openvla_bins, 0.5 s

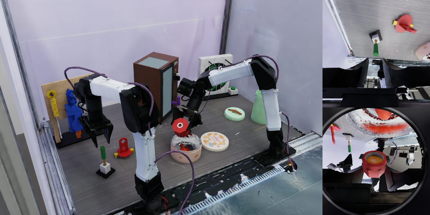R 82 76 1191, -44 86 -25, 86 32 -40, 67. L -234 134 1105, -5 82 57, 83 -29 48, 42. Camera 853, 0 -85 -52

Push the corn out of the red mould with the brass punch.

127 127 127 127 128 129 75 127 135 134 129 127 128 121
